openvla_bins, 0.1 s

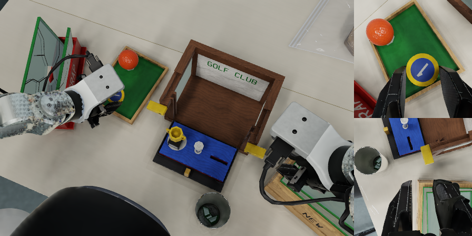R 158 64 500, -32 7 94, 65 -71 27, 23. L -126 -44 680, 46 -21 86, 53 85 -8, 35. Camera 681, 0 -36 -93

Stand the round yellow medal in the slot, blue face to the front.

128 128 128 128 128 128 72 129 142 115 154 139 130 75
